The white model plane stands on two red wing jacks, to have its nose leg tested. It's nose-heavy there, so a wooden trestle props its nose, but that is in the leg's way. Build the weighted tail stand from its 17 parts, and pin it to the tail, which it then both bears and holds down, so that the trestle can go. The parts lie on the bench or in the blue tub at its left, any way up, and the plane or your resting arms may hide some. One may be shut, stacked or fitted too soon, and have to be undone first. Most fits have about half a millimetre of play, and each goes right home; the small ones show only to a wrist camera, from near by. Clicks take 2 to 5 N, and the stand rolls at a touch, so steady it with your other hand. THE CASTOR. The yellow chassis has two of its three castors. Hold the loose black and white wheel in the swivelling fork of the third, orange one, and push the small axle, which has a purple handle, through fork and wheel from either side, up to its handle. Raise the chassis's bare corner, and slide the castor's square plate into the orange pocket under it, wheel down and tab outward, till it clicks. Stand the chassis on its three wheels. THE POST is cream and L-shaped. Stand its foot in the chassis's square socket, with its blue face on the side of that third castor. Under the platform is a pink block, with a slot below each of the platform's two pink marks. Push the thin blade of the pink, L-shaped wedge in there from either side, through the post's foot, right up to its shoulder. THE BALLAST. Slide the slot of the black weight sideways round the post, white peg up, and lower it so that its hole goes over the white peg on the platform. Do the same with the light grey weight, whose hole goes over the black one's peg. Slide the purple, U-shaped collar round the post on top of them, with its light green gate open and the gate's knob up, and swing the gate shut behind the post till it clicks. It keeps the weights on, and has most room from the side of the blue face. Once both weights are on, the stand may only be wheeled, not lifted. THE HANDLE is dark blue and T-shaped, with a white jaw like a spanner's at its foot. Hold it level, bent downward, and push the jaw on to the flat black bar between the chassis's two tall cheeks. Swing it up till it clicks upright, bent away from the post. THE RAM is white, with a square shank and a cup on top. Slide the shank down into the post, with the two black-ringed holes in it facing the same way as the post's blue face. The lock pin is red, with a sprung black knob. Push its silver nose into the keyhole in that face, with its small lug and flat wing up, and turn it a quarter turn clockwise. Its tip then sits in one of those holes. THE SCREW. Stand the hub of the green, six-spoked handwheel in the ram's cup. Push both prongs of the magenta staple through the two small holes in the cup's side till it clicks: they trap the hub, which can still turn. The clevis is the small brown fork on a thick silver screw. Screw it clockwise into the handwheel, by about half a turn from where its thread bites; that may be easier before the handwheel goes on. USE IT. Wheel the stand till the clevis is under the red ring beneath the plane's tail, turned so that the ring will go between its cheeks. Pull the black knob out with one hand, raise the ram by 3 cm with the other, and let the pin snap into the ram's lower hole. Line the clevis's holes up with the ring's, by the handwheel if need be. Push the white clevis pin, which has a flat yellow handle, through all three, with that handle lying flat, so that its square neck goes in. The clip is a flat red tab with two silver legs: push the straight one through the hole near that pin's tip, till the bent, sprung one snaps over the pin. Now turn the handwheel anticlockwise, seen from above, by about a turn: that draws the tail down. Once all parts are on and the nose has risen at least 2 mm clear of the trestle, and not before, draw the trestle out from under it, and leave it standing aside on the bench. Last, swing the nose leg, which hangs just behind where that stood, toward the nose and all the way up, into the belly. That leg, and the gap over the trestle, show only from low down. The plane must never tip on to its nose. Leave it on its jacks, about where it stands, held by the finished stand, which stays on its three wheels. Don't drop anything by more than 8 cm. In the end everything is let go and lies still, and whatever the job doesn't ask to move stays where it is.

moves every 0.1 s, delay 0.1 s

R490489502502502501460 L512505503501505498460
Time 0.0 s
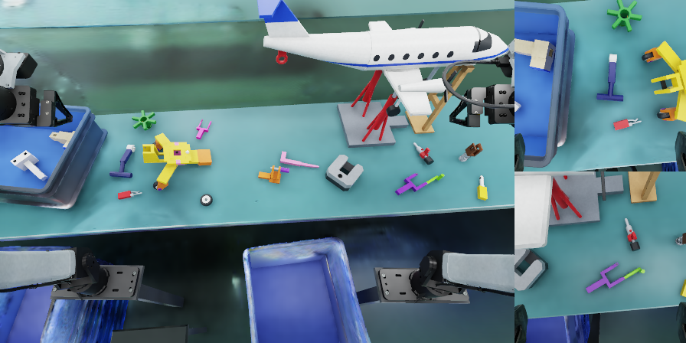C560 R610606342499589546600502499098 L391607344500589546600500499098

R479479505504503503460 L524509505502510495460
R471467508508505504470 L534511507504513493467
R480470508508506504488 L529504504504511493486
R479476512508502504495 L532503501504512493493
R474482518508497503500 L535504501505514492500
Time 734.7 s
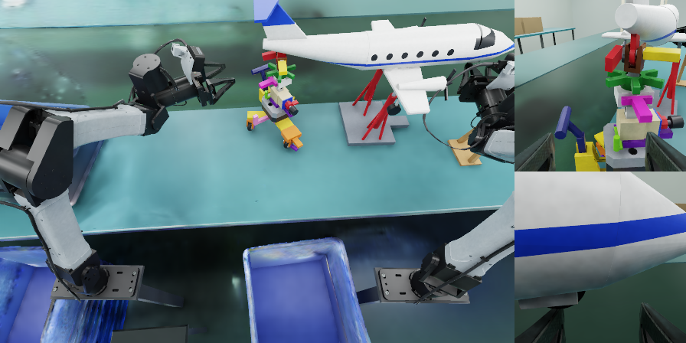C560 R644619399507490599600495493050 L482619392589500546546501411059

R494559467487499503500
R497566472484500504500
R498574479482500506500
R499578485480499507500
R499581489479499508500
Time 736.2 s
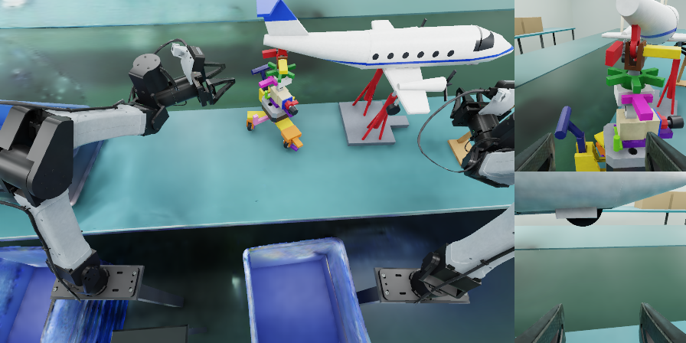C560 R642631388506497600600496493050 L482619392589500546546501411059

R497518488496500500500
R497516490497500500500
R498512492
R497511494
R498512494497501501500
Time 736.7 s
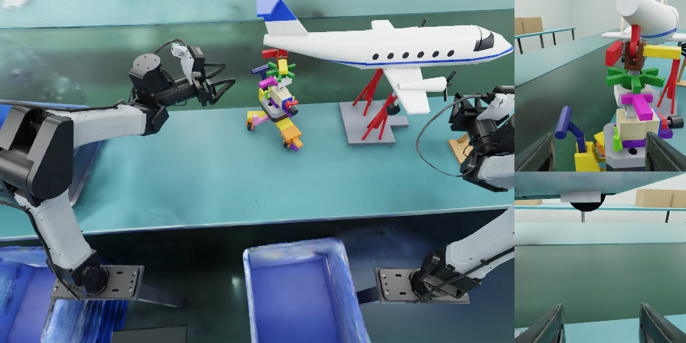C560 R641633386506497600600495494050 L482619392589500546546501411059

R498512494497501501500
R498511494497501501500
R499507496
R500503498
hold
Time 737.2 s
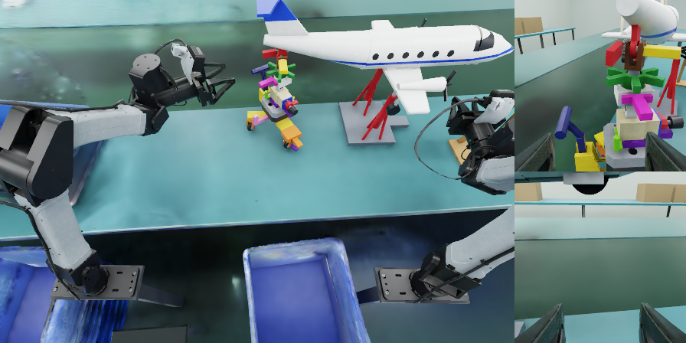C560 R640636384506500600600496494050 L482619392589500546546501411059

hold
hold
hold
hold
hold
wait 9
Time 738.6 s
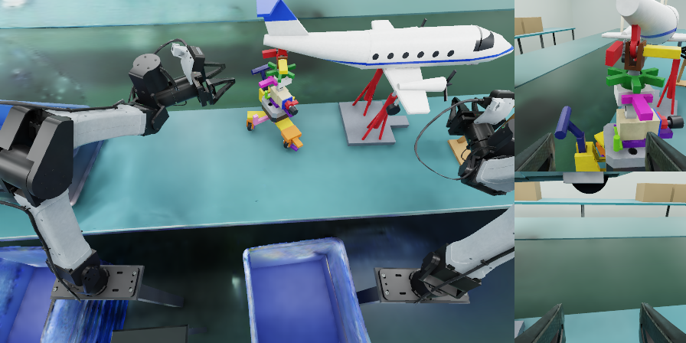C560 R640636384506500600600496494050 L482619392589500546546501411059

done
